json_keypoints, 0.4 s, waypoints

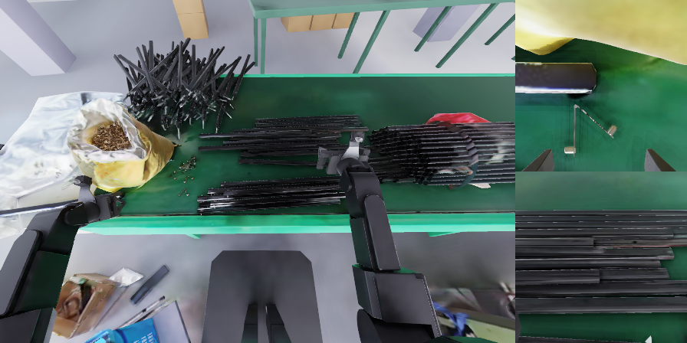R 560 -237 145, 92 -1 -38, 0 -100 3, 99. L 400 519 40, 51 10 -86, 22 -98 2, 52. Base. Camera 220 25 586, 50 0 -87, 0 -100 0
{"right": {"points": [448.7, -235.5, 191.2, 559.6, -177.6, 143.3, 559.5, -296.8, 147.4]}, "left": {"points": [339.2, 507.7, 142.8, 407.8, 484.5, 40.7, 392.1, 554.3, 39.4]}, "base": [0.0, 0.0, 0.000]}

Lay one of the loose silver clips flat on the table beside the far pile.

{"right": {"points": [448.7, -235.3, 191.2, 559.7, -177.5, 143.3, 559.4, -296.7, 147.4]}, "left": {"points": [339.5, 508.5, 141.5, 407.9, 485.7, 39.0, 392.1, 556.0, 38.1]}, "base": [-0.1, 0.0, 0.000]}
